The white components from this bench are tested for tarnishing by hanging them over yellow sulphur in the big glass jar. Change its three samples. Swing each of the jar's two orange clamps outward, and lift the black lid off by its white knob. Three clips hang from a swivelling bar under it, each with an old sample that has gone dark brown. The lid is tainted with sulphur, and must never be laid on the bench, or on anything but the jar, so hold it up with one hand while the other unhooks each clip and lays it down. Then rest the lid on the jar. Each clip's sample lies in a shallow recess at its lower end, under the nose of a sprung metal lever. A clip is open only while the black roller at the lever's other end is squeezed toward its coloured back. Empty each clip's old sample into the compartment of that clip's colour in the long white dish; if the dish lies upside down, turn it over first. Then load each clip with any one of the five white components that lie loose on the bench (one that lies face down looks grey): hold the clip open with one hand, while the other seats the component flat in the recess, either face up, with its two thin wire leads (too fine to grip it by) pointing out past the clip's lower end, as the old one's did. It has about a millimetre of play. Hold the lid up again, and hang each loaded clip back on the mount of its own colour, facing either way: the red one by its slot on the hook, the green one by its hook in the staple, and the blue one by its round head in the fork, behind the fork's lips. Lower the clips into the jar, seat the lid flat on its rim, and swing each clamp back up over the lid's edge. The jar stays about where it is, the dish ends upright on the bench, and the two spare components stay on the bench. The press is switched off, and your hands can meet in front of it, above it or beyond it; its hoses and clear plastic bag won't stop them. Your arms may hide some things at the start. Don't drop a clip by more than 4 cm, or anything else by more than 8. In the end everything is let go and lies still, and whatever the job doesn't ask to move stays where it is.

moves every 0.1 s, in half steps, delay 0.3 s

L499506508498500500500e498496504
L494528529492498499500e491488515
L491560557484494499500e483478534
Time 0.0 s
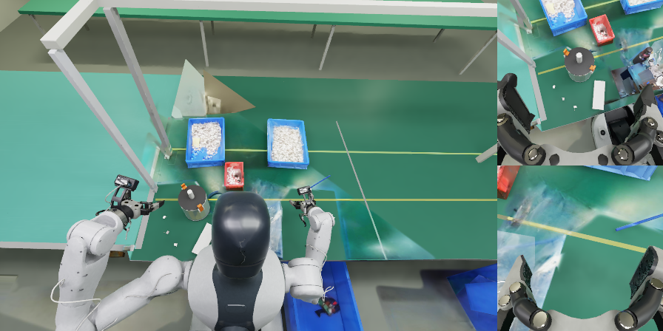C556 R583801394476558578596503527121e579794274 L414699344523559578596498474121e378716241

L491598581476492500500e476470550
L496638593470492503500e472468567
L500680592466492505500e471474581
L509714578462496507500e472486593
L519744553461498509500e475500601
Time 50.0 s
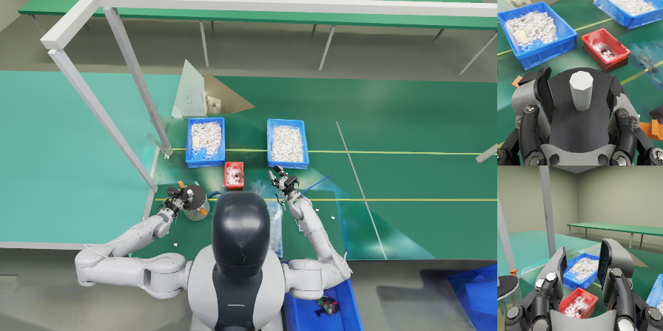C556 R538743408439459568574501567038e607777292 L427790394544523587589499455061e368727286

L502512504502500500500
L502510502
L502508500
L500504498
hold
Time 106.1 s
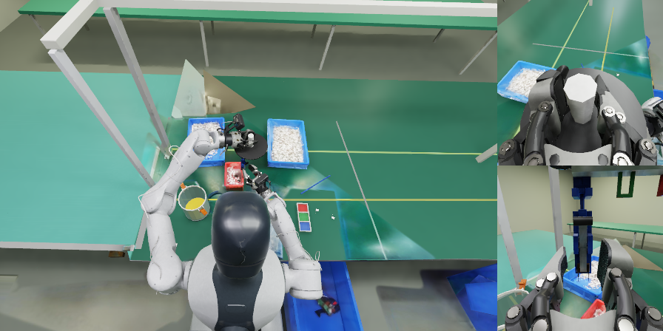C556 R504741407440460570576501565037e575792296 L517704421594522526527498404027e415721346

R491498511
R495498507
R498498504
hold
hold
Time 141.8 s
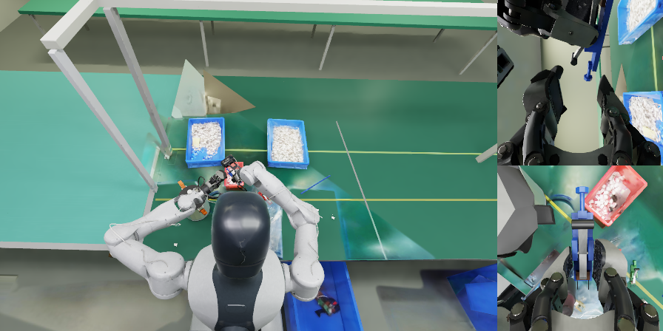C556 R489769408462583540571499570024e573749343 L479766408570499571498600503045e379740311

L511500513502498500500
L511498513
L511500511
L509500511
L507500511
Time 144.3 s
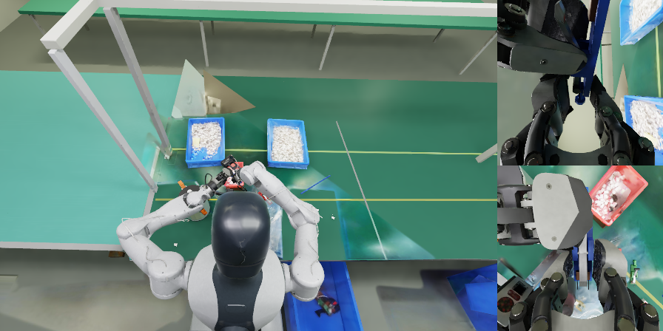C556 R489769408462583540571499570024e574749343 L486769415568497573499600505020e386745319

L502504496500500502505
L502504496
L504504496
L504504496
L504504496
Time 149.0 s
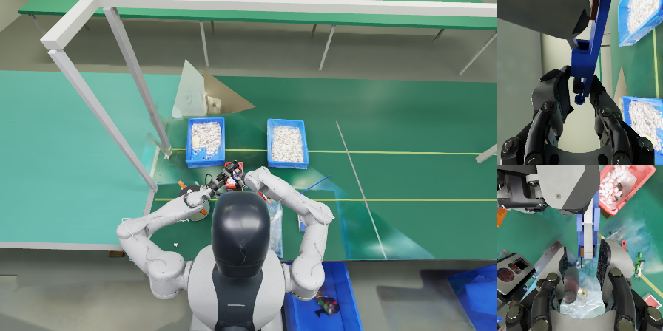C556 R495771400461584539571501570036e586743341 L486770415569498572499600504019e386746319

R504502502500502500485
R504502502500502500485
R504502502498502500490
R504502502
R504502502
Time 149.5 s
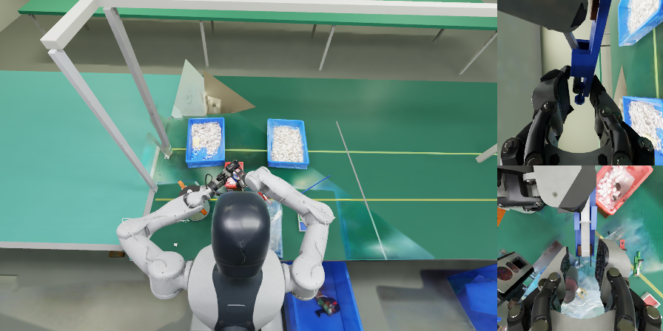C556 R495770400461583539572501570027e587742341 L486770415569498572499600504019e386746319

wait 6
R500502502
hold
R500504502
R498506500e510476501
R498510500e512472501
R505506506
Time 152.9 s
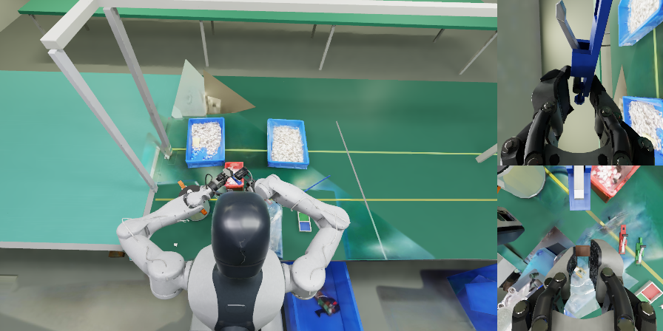C556 R507773391461584538572502569016e602737334 L486769415569498573499600504019e386746319

R551532485498498498490
R567542482
R543526490
R543526488498502498490
R551532485498500498490
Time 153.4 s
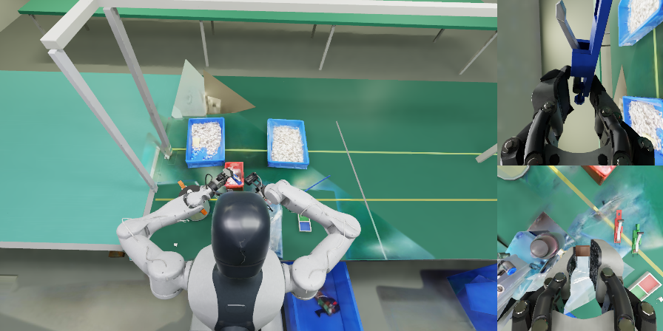C556 R520781388463585537572501569016e612737325 L486770415569498573499600504019e386746319

R565542484498500496490
R543528490
R543526488498502498490
R551530485498500498490
R565540484
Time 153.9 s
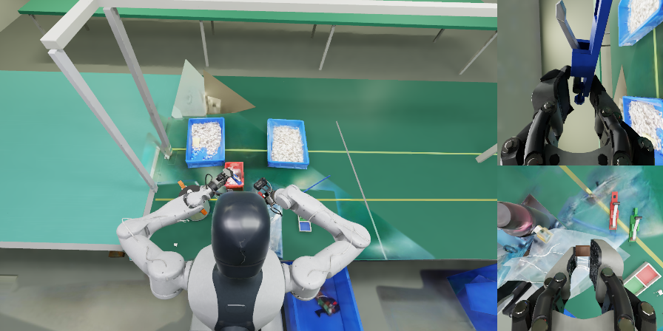C556 R533789385464586536572501569016e619738315 L486770415569498573499600504019e386746319

R543526490
R543528488498502496490
R551532485
R565540482498500496490
R545526488
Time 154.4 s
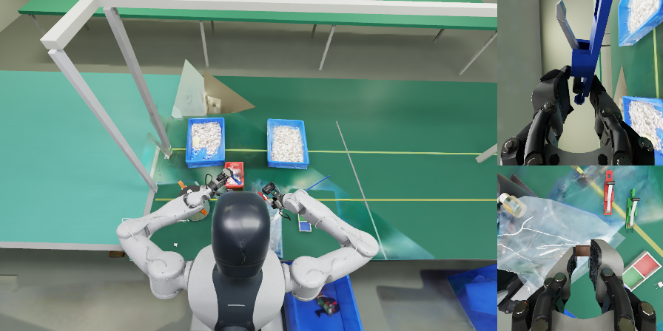C556 R544796382466587535573501569016e624737306 L486770415569498573499600504019e386746319

R545528490498502496490
R551532489
R567542484496502496490
R545528488
R543526490
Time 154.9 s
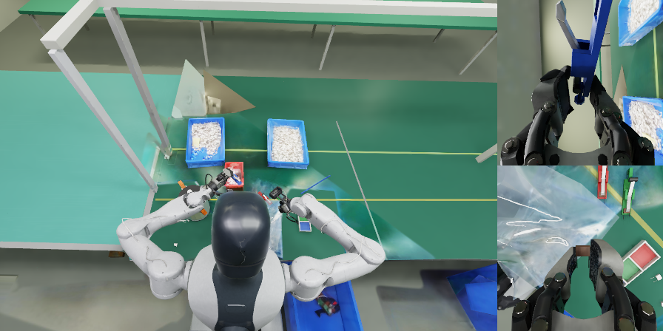C556 R555803379467588534572500569016e628736298 L486770415569498573499600504019e386746319

R551532487500498498490
R569542482498502496490
R545528488
R543526488496500496490
R551532487
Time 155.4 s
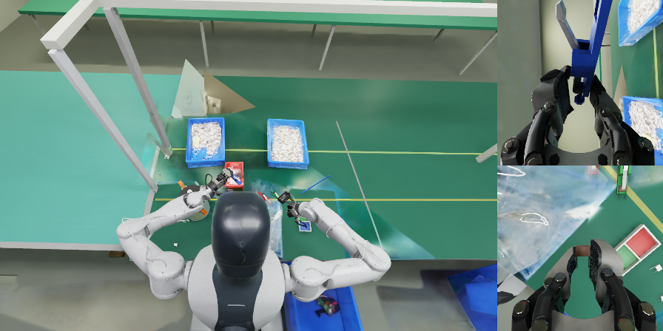C556 R568811376468589533572500569016e630734291 L486770415569498573499600504019e386746319

R567540484
R545528488498502496490
R543526488
R551532487498500498490
R567542482
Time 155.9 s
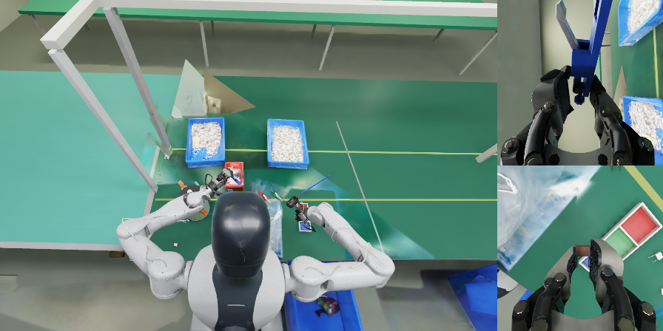C556 R580819373470590531572500569016e631732286 L486770415569498573499600504019e386746319

R545528488
R537534489498502496490
R535546491
R539554487
R519534492
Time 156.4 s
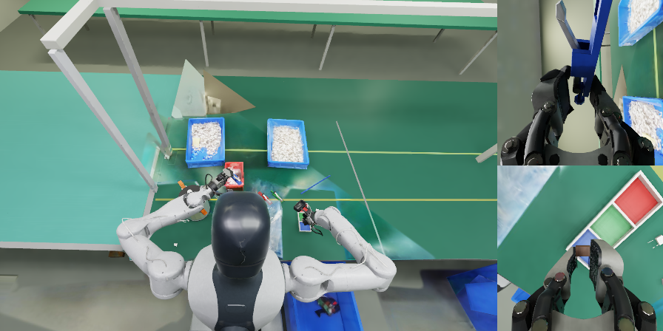C556 R592826370472591530573500568016e631732284 L486770415569498573499600504019e386746319

R506530495
R496534500
R500538498
R498530498498498498490
R498524500
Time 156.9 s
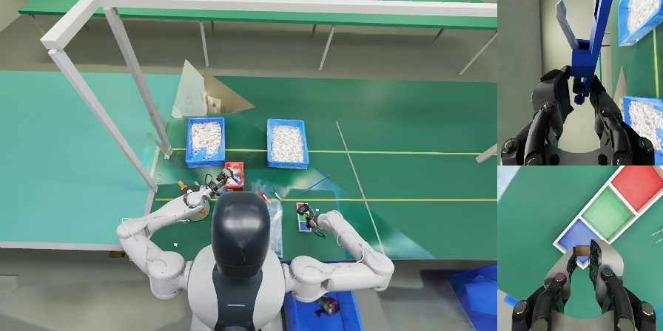C556 R598835368473591530573500568016e631733285 L486770415569498573499600504019e386746319

R496520500e496518502
R498516500e496518500
R496518496
R498518496
R496514502
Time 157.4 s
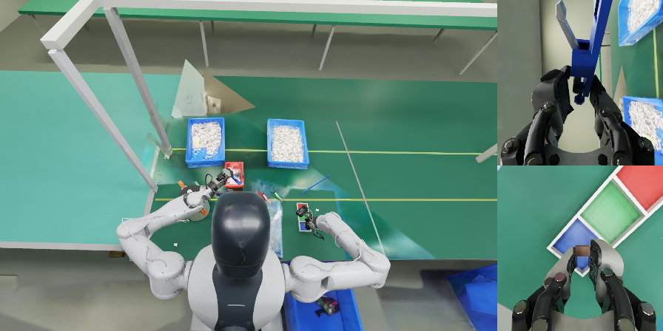C556 R598841369474592529573499568016e630736287 L486770415569498573499600504019e386746319

R496510502
R496506500
hold
hold
hold
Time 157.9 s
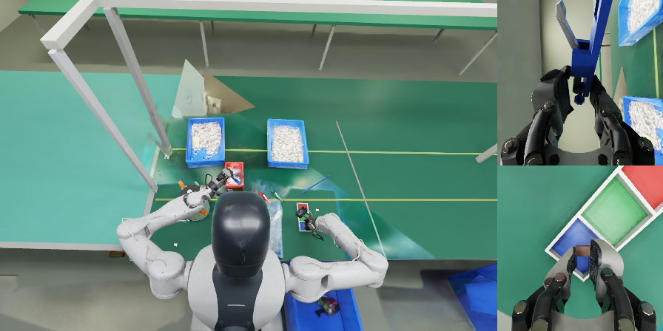C556 R598845368473592529573500568016e630738288 L486770415569498573499600504019e386746319

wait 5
R500500500500500500516
R500500500500500500516
R500500500500500500513
hold
hold
hold
hold
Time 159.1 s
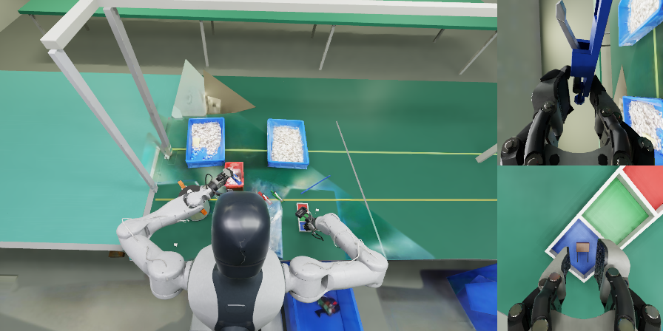C556 R598845368473592529573500569030e630738288 L486770415569498573499600504019e386746319

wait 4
R486458497500498500500
R474416496500496500500
R448400499502490500500
R427408492502486500500
R411416488502484502500
R413416490502484500500
R413416488502482500500
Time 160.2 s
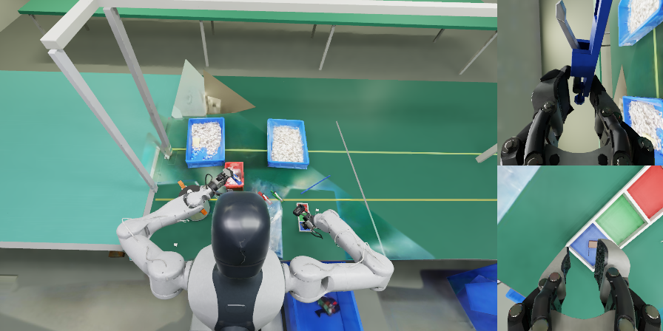C556 R590832366472592526569500572030e631734285 L486770415569498573499600504019e386746319

R411414490502482500500
R411416490502484500500
R407414490502482502500
R407416488502482500500
R409416490502482500500
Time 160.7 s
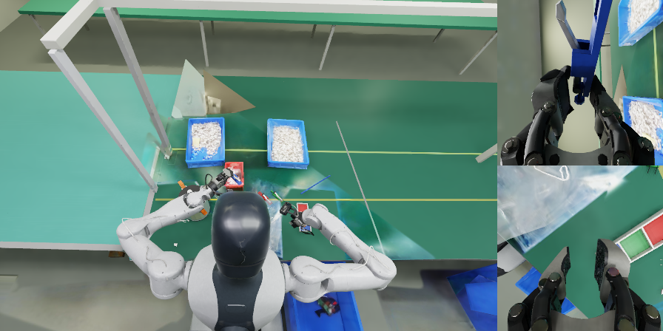C556 R569812362469593521559501581030e631732285 L486770415569498573499600504019e386746319

R405414488502482502500
R407416490504482502500
R405416488504480502500e467526581
R407416488502480500500e458518592
R404414486502482502500
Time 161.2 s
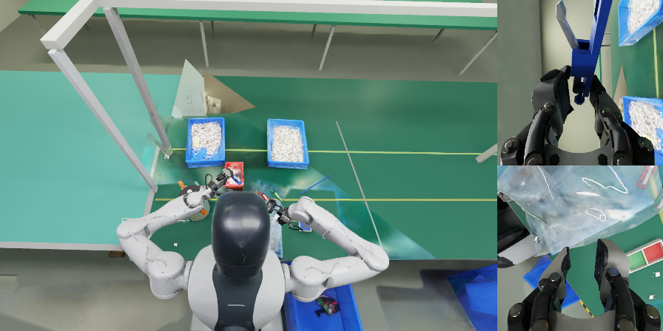C556 R547793358467593516547501588030e628736297 L486770415569498573499600504019e386746319

R404414486502482502500
R406416486502480500500
R404416486502480500500e438430590
R409416488504482500500
R411416490504482498500
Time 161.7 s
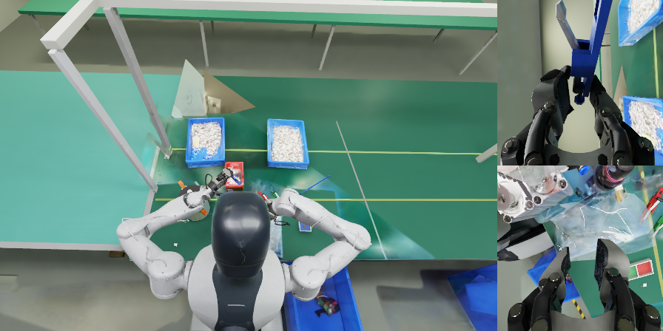C556 R524773353465593511534502594030e617737318 L486770415569498573499600504019e386746319

R439452489502488498500e453434540
R470488497504494498500
R490506499
R490506499500498500500e500472498
R490506497e502462496
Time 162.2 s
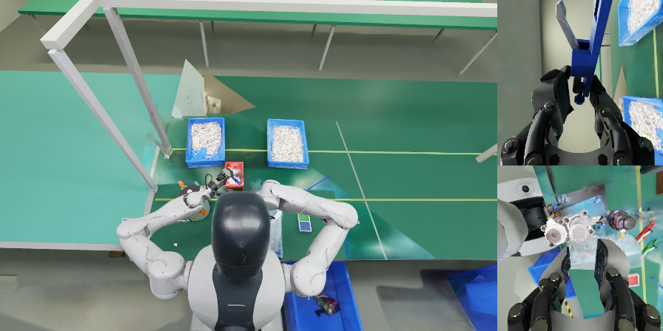C556 R505757350464593507521501598030e603722334 L486770415569498573499600504019e386746319

R494506501502498498500
R494504501
R496502498
Re504480496
Re503480494
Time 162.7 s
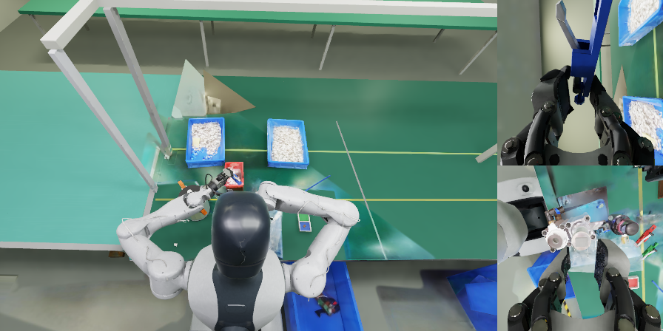C556 R503759350464593506519501598030e602716335 L486770415569498573499600504019e386746319

R504498502
hold
hold
hold
hold
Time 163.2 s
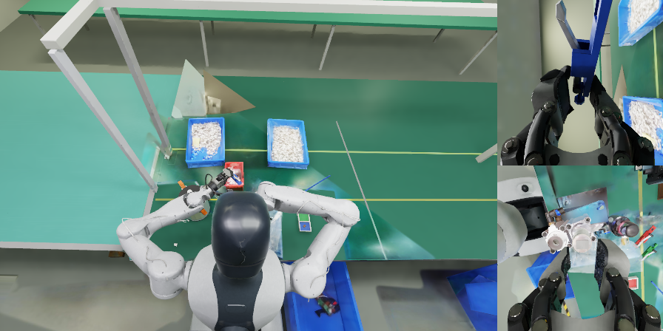C556 R502759350464593506519501598030e602714334 L486770415569498573499600504019e386746319

R500510500
R500518500
R500520500
R500518498e505478492
R500516498e505470490
R506508503
R504508502
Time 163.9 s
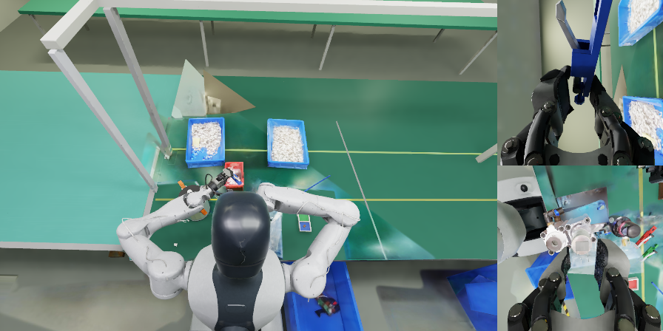C556 R502762349464593506519501598030e602715334 L486770415569498573499600504019e386746319

R500512500
R500512500e502484496
R500508500e502484496
hold
R500500500500502500471
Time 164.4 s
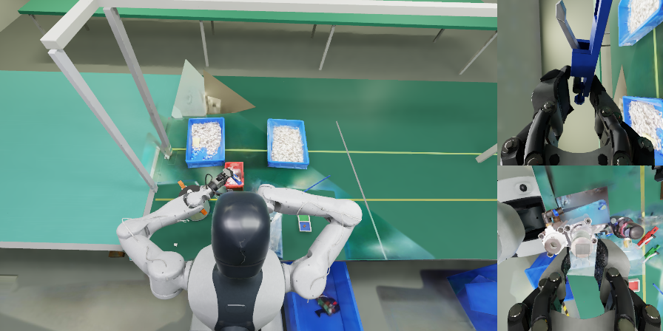C556 R502765349464593506519501598030e603711333 L486770415569498573499600504019e386746319

R500500500500500500471
R500500500500500500482
R500500502500500500486
R500500502500500500486
R500500502500500500486
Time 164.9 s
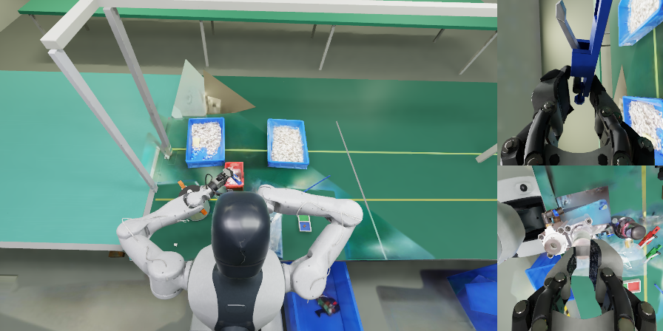C556 R502765349464593506519501598015e603709332 L486770415569498573499600504019e386746319

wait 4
R501474512500506502490
R502448526500512504490
R505468552505522508490
R508502568505530510490
R511518553503524506490
R511522553501524506490
R508522564503528508490
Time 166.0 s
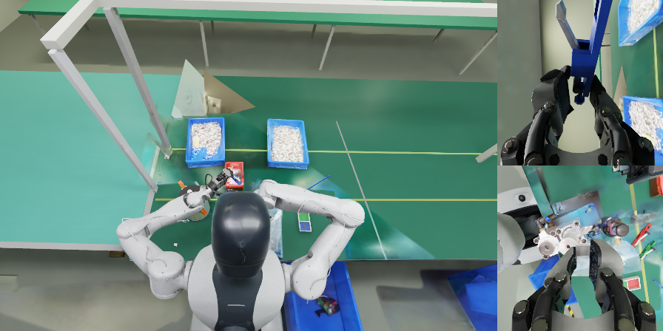C556 R503760357461592512530500595015e604708332 L486770415569498573499600504019e386746319

R509522553501526506490
R509522551501524508490
R510522563503528510490
R511522553503524506490
R507522554503524506490
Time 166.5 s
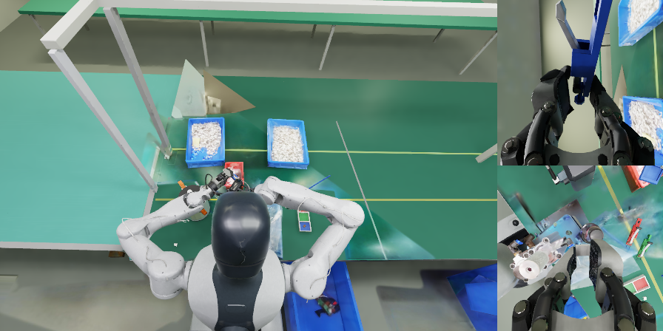C556 R505764371460589523550501586015e605712331 L486770415569498573499600504019e386746319

R505524562503528508490
R504520548501520506490
R489516537500510502490
R473514540500506502490
R465512537e462518529
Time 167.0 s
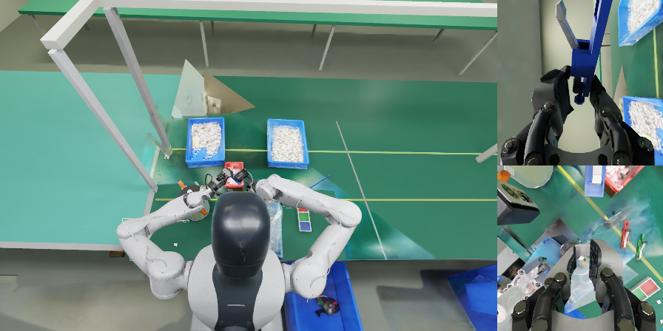C556 R507769386460585535569502573015e604715333 L486770415569498573499600504019e386746319

R468510529e464518525
R473506516
R477504514
R479500514
R483498514
